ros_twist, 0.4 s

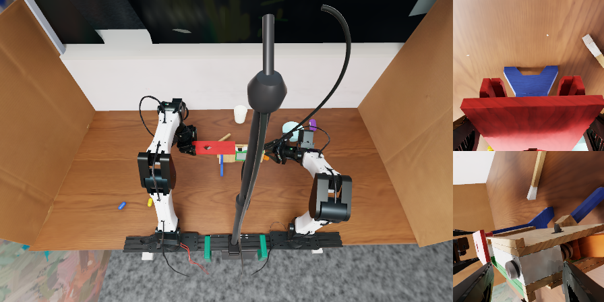R 358 -152 167, 42 79 -44, -19 -39 -90, 47. L 371 168 182, 0 -32 -95, 100 -1 0, 66. Camera -184 42 995, 55 -2 -84, -2 -100 1

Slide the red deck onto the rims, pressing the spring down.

right_twist: {linear: {x: 0.000, y: 0.000, z: 0.000}, angular: {x: 0.00, y: 0.00, z: 0.00}}
right_gripper: {position: 0.047}
left_twist: {linear: {x: -0.001, y: -0.033, z: 0.002}, angular: {x: 0.02, y: 0.04, z: 0.01}}
left_gripper: {position: 0.061}
